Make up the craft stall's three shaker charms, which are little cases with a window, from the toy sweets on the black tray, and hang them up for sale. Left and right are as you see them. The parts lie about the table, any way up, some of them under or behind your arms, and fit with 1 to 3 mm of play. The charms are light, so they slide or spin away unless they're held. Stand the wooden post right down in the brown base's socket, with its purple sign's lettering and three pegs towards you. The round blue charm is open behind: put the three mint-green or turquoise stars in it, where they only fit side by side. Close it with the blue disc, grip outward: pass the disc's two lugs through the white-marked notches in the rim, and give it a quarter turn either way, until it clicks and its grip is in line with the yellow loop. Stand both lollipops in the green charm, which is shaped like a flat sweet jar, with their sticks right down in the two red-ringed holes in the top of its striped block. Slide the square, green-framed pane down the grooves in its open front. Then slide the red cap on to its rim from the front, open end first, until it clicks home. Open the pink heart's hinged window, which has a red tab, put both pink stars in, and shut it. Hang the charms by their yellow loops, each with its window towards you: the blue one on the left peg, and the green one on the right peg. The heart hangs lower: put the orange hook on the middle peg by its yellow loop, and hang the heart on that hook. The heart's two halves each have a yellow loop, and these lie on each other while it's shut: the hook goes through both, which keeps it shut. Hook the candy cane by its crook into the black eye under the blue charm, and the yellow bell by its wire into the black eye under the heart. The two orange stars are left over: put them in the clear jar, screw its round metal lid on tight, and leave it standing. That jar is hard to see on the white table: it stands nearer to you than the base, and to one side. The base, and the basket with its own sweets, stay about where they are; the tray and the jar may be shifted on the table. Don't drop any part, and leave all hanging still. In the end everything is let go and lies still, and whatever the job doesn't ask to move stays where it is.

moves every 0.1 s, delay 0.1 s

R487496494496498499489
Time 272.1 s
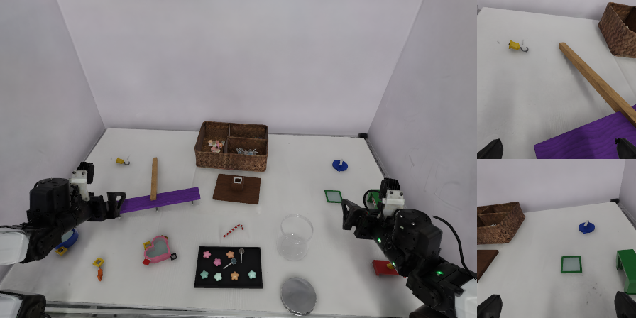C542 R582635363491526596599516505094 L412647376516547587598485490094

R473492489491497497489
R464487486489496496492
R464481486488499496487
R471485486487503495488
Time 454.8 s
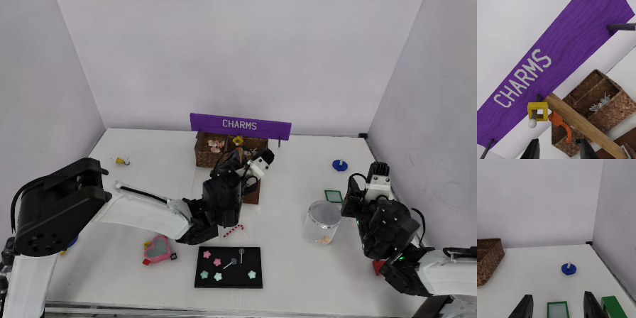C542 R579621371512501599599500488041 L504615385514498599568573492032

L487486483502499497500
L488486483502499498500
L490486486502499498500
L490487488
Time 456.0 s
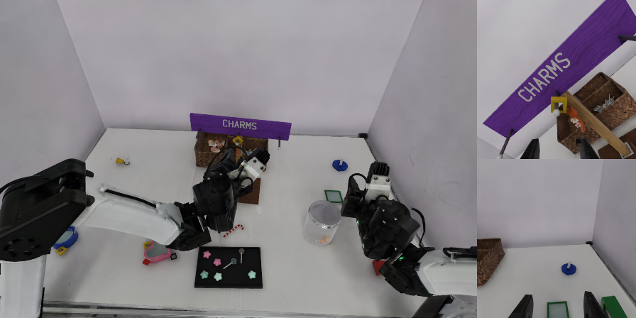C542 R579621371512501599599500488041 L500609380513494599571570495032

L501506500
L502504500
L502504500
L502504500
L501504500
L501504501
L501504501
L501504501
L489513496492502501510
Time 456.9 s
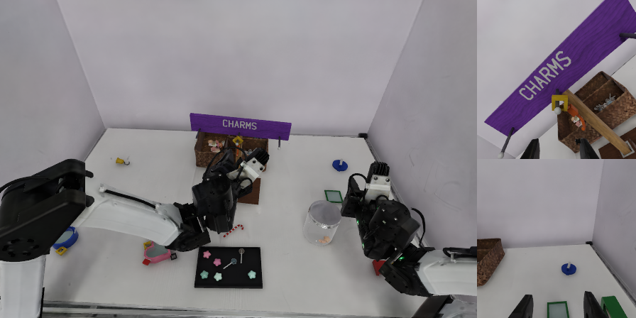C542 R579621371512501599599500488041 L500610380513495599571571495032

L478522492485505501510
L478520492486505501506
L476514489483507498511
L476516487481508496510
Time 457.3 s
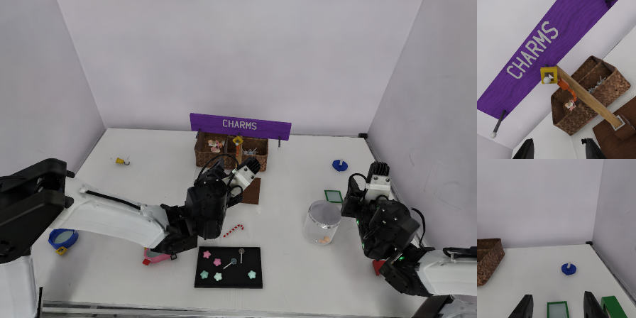C542 R579621371512501599599500488041 L495615376516506598568572484045

L479520490483507498507
L475525489481507499511
L474528488479507499511
L478526489482506500506
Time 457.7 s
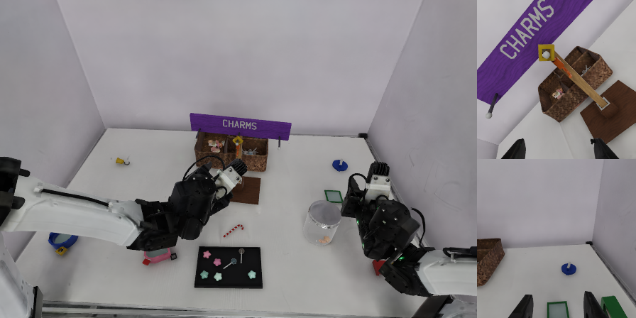C542 R579621371512501599599500488041 L488621372524523594566568467062

L475524487481506499510
L474525485479507499510
L477524488482506499507
L474525486480506499511
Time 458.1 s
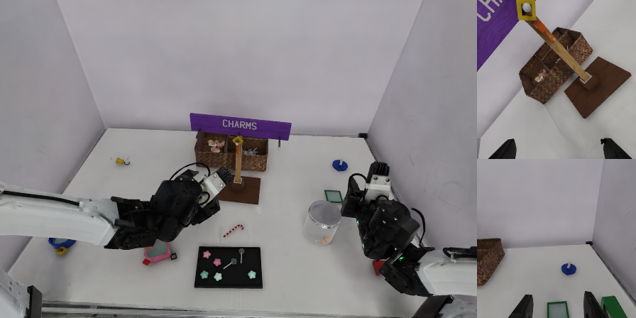C542 R579621371512501599599500488041 L482627368529537589563562454072

L474527484479508499511
L478524486482506500507
L475525484480507500509
L475525481479508499509
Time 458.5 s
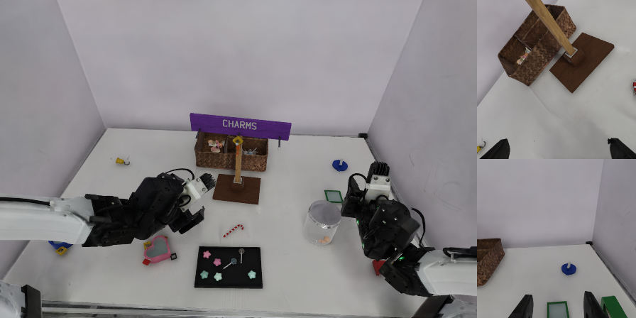C542 R579621371512501599599500488041 L473633364534552578559553439085

L479523483482506499506
L475525482480507500500
L476526480478508499500
L480523482481507500500
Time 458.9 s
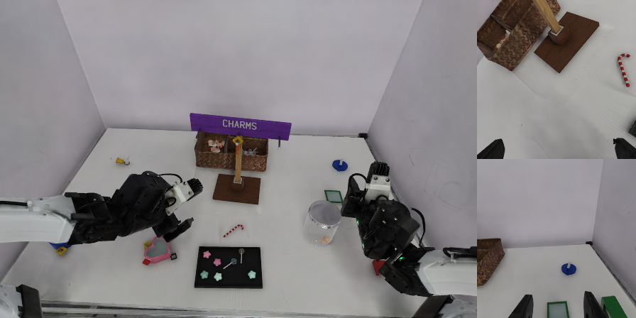C542 R579621371512501599599500488041 L466640360539564566555541428091

L475525481480507500500
L476525477479510500500
L480523480482509500500
L478523479482509501500
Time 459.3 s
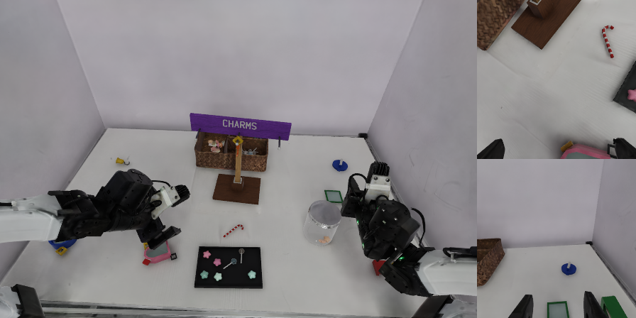C542 R579621371512501599599500488041 L459645357540574554554529421091

L483520478483510501500
L482521478483510500500
L485515483487508500500
L488513483488508500500
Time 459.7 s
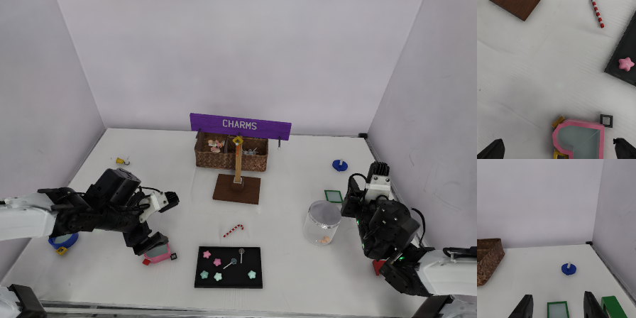C542 R579621371512501599599500488041 L451652353542582539549516414091

L491510484489508499500
L490510486489506499500
L491510487490505499500
L492510487491505500500
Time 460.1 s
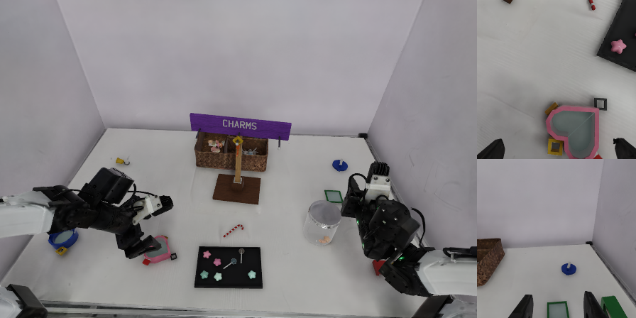C542 R579621371512501599599500488041 L449654350544584532545510411091

L493511487491505500500
L492511487491505500500
L492512487491505500500
L494511488491504500500
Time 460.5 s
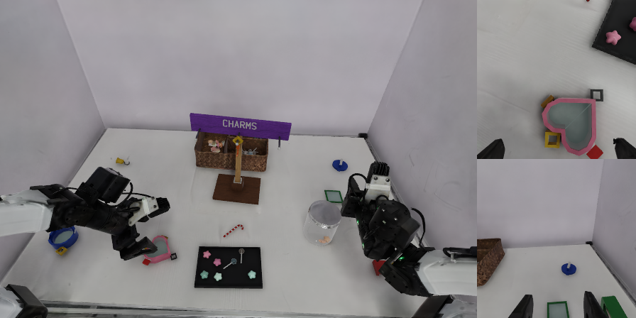C542 R579621371512501599599500488041 L447655349545585527543506410091

L496510489492503500500
L498508490493503500500
L498506492494502500500
L498506493495502500500
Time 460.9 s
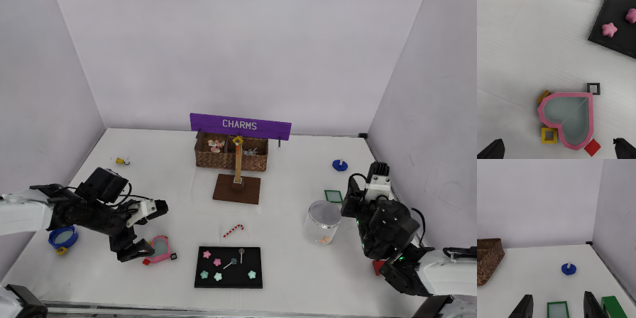C542 R579621371512501599599500488041 L446656348545586525541504409091

L498506493495501500500
L499505494496501500500
L500503496497501500500
L500502497
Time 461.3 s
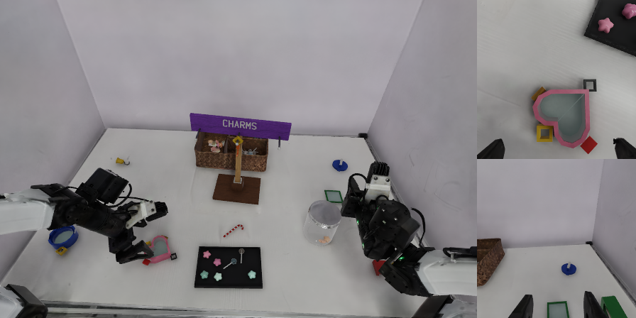C542 R579621371512501599599500488041 L446657346545587521540501408091

hold
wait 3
L505508502
L510518502
L512522504
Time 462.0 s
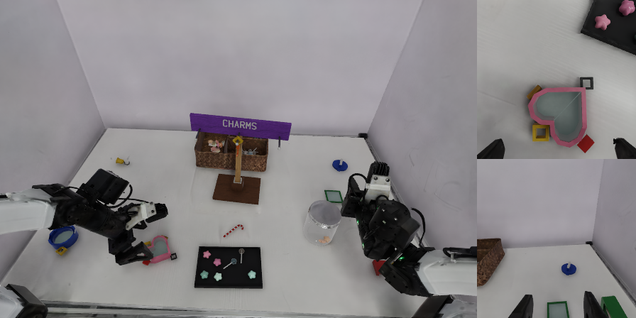C542 R579621371512501599599500488041 L446658346545587519540499408091

L512520506
L512512511504498498500
L512509513505497497500
L511509512505497498500
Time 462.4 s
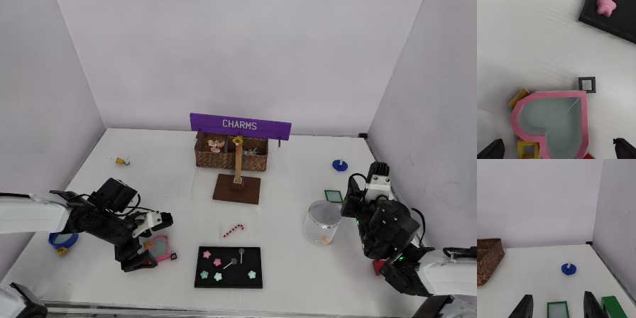C542 R579621371512501599599500488041 L448666345545588516538497408091

L510509511504497498500
L508507511504497499500
L508506511504497499500
L507506510504498499500
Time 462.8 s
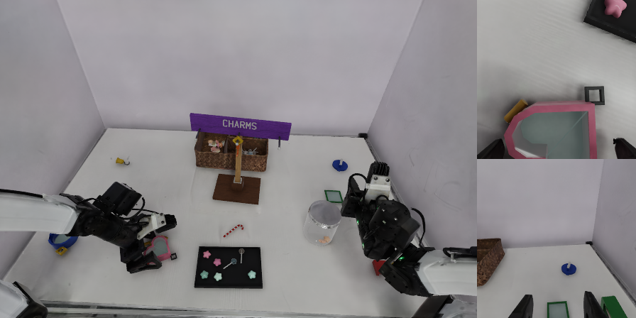C542 R579621371512501599599500488041 L450669346545588517539497408091

L507506509504498499500
L506506508504498499500
L505503508504498499500
L503502506503497500500
